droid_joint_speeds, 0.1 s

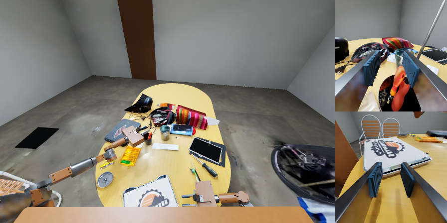R joints 91 -68 -112 -81 95 67 -99, 230 -100 61, 3 93 -36, 100 -3 0, 30. L joints -112 -70 145 -64 -2 -22 -27, 664 155 153, 67 -74 -10, -74 -67 -2, 35. Torso joints 261. Base. Camera 55 -1 820, 78 -1 -63, 0 -100 1

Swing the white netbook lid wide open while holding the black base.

[0.00, 0.00, 0.00, 0.00, 0.00, 0.00, 0.00, 0.66, 0.13, 0.04, -0.06, -0.28, 0.28, 0.19, -0.09, 0.61, 0.000, 0.000, 0.000, 0.00]
